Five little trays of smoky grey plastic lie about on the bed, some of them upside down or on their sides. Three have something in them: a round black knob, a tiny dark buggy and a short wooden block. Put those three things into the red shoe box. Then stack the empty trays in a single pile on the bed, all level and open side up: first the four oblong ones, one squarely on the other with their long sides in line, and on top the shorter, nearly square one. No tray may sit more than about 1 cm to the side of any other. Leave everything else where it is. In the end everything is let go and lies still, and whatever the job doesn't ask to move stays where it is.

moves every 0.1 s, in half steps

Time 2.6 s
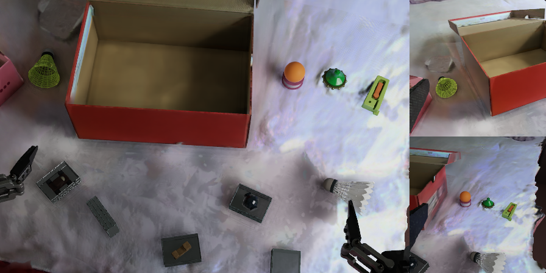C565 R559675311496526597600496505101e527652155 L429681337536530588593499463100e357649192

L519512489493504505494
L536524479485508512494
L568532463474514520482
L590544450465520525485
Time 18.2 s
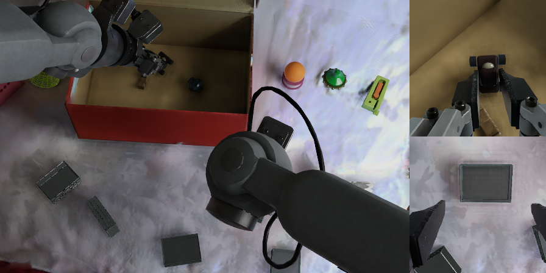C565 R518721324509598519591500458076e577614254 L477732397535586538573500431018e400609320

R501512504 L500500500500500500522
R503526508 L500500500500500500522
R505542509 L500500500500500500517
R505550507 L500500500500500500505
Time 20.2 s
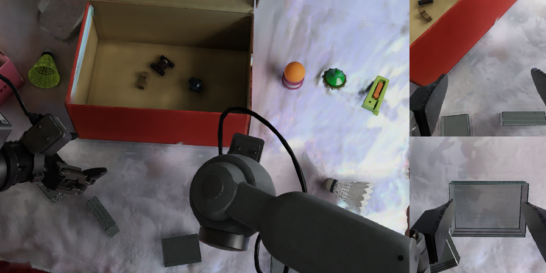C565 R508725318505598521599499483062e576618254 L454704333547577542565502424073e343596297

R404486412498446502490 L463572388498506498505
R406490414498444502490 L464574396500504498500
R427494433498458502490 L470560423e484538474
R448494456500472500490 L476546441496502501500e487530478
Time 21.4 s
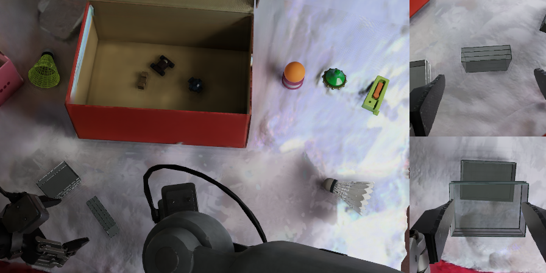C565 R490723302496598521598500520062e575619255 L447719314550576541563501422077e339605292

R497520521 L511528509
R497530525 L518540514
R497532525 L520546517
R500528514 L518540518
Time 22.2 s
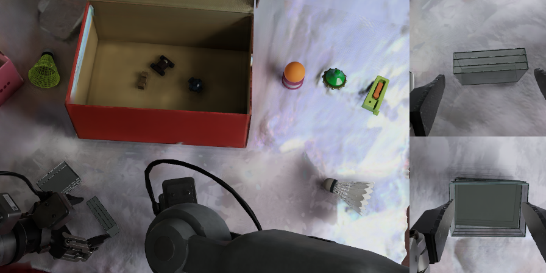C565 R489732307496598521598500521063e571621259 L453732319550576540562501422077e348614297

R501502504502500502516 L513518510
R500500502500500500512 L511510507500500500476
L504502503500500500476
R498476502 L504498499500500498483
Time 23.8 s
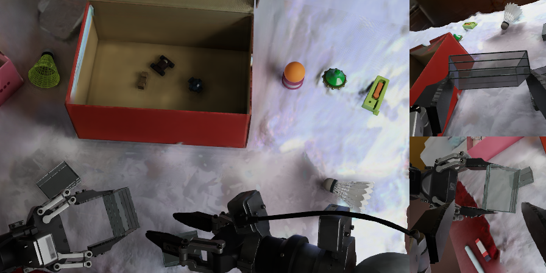C565 R484684302414537535551561561061e591603216 L469696310585529543527546415061e341611292

R504500503 L529448476543530486490
L520464483531522490490e499508496
L513474492521514493490e497508494
L506488499510506497490
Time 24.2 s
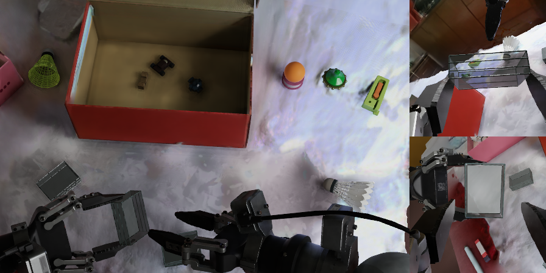C565 R485683303414536535551561561061e591603216 L473689307593515534518562423061e342613292

L503496504
hold
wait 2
R486506504
R475512509
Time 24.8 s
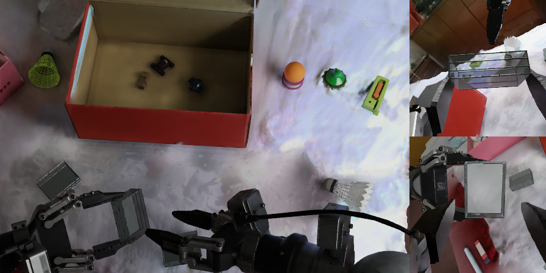C565 R483684303414536535550561561061e591604218 L473689307593515534518562424061e342613292

R465516511500500502500
R463518513
R467516510498500502500
R473512510
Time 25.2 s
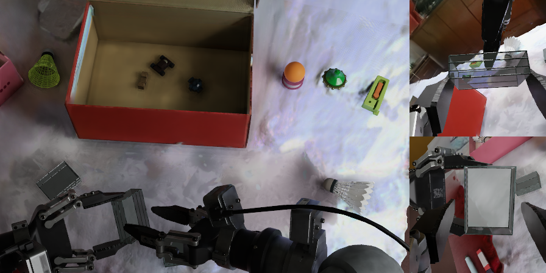C565 R476687306413535535549561562061e590609223 L473689307593515534518562424061e342613292

R481512509
R481508509
R491506505500500500475
R498502502500500500475
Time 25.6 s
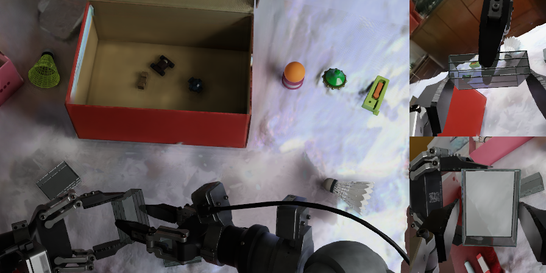C565 R473688307413535535549561562048e589611226 L473689307593515534518562424061e342613292

R502502502500500500483
R500500500500500500492
R500500500500500500492
R500500500500500500492
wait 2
L500500500500500500516
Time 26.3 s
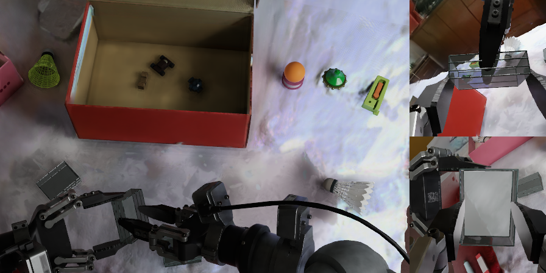C565 R473688307413535535549562562044e589611226 L473689307593515534518562424063e342613292

L500500500500500500516
L500500500500500500512
hold
R515500494501496496490 L477498491
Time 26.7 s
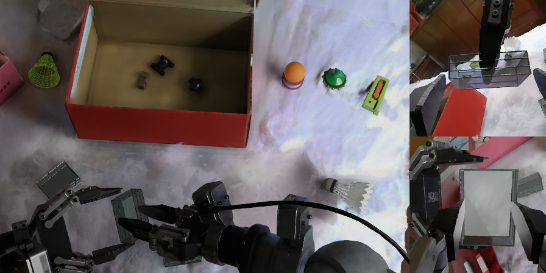C565 R473689307413535534549561562043e589610226 L473688307593514534518562424076e341612291

R529500490503492492490 L454494484
R538516497509478477490 L426520504479484511500
R536532501515464464490 L413540526460468519500
R534536512519460459490 L418546535455464524495
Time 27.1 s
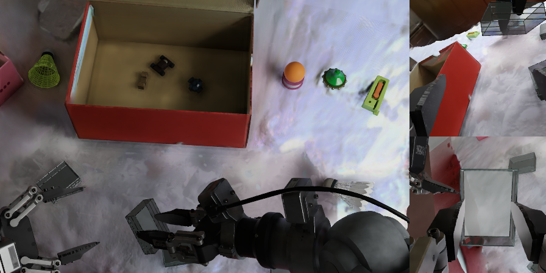C565 R479694304416550520546547576043e589607229 L458695310585531543525548416075e333605283

R532538512517458457490 L429550540451462527495e464466454
R530538510517458457490 L438548547453462524493e473476465
R528538512519458457490e485494552 L442546550453462522495
R527540509517458457490e483496553 L443548554453462524494
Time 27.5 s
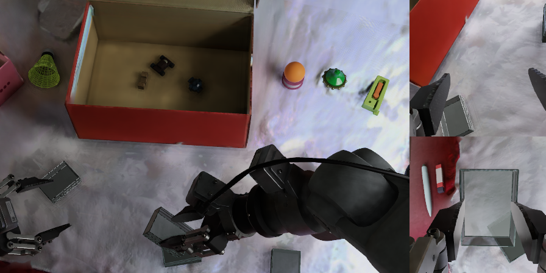C565 R486703305432574503529524593043e586605240 L443708319561564546544521413068e329600279

R524536513517460459490 L445544556455462526500
R526536513517458459490 L447544555455462524495
R525538507517456457490 L447546559457464524500
R525538507517458457490 L457536554468472520500
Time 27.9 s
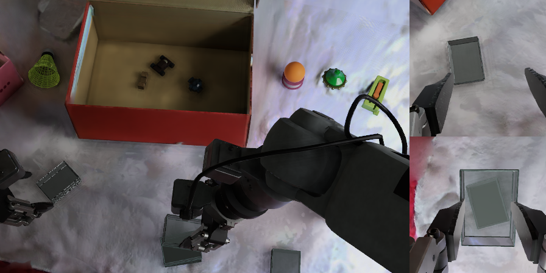C565 R491712306459591496503506600043e580602254 L431718327536587532564502423063e332599284

R523538503515460460490 L468524547480480515500e520512526
R518528502510470470490 L481514525489490508500e509508511
R512518500507478479490 L492506513
R510510503504490487490 L496504501
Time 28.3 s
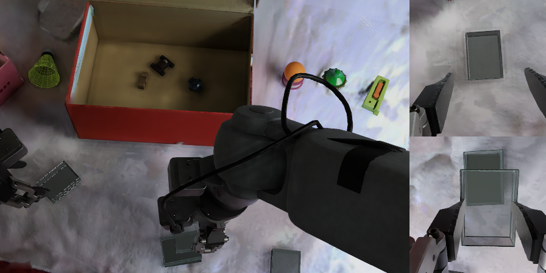C565 R495718307478597497485500599043e575599263 L429720332530591528569500428062e334600287

L496502501
L496502501
L496502501
L498502500
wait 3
R490510497 L503514504
R479522495498500502490 L507526507
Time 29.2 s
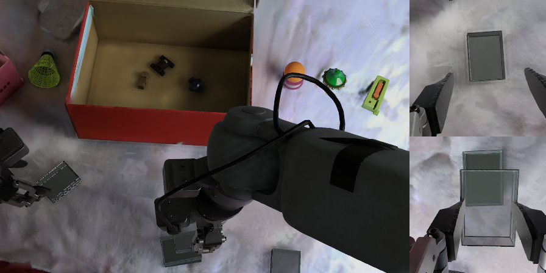C565 R493719307480598497483500599043e574600265 L429722333530591528569500428062e336601288

R473534491 L511540511
R473536491 L514548512
R479530493 L510546513
R489524495 L507540509
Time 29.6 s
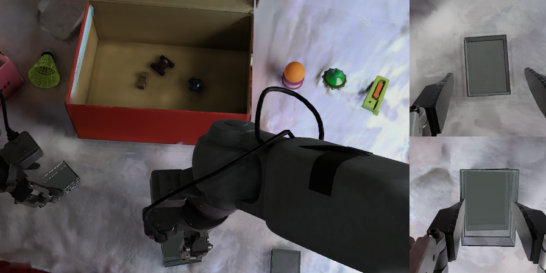C565 R489725306479598496483500599043e571604267 L432730335530591528569500428062e340605293

R496518499 L507530509
R498516498 L507526505
R498512498500498502516e495494509 L505524505
R500508498500498502516e495490509 L505522505
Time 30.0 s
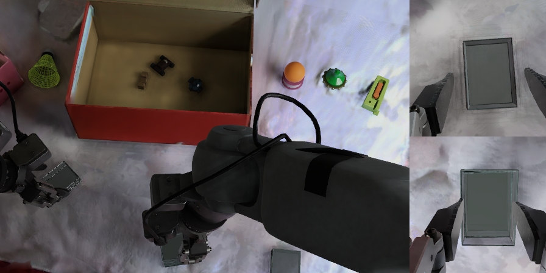C565 R489728305478598496483500599050e570604268 L433735337530591528569500428062e343608295

R502502502500500500512 L502514502500500500473
L502506500500500500473
R498478502 L502502498500500500481
R500456500 L500500498500500500492
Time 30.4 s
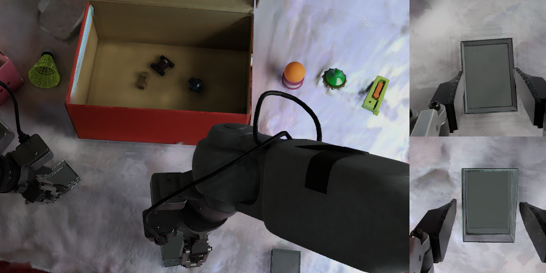C565 R489725305479598496483500599058e571603267 L433736337530591528569500428043e344609295

R522454497500530500500 L500482498500500500492
R543464492500556500500 L502462498500500500492
R552482483498564502500 L528442486502508500490
R546490480498564502500 L553432471502516498490
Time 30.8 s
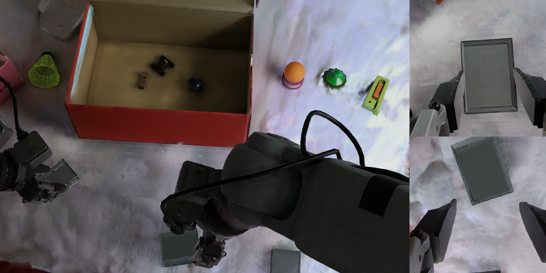C565 R498719305478597505523501597058e580601255 L436729334530592527567500425043e343606295

R550498479500564500500e523438475 L578442451502524498490
R560498484499562496500 L586454446502528498490
R560502482500562498500 L600462434500532498490
R558504484500564500500 L600466432500532498490
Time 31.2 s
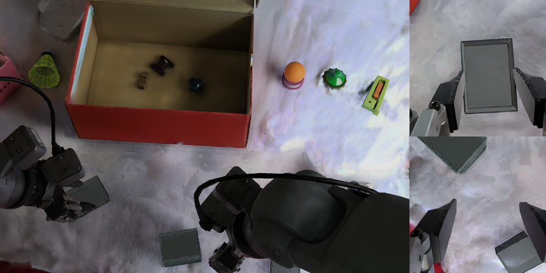C565 R510719303484598515566500575058e585594247 L453721323535591521550500414043e349605300

R554506479498564500500e523508443 L602468432500532498490
R550506479498564500500e518502453 L600470432500532498490
R550504481500564500500 L599470437502532498490e577488552
R554506481500566500500 L593472439502530500490e586480553
